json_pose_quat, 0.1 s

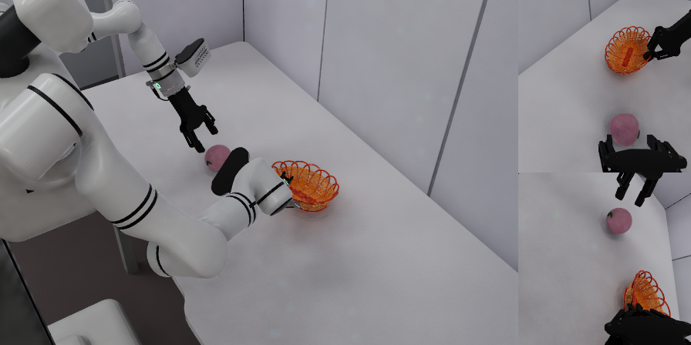R 431 -63 60, 43 53 -73, 75 24 61, 6. L 365 153 81, 30 -40 -86, -80 -60 0, 62. Camera -63 -815 1013, 36 61 -70, 86 -51 0
{"right": {"position": [0.431, -0.063, 0.060], "rotation": [0.043, 0.498, 0.787, 0.362], "gripper": 0.006}, "left": {"position": [0.365, 0.153, 0.081], "rotation": [0.115, 0.863, -0.434, 0.233], "gripper": 0.062}}

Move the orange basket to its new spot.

{"right": {"rotation": [0.045, 0.497, 0.787, 0.362], "gripper": 0.000}, "left": {"position": [0.365, 0.152, 0.081], "rotation": [0.116, 0.863, -0.434, 0.233]}}
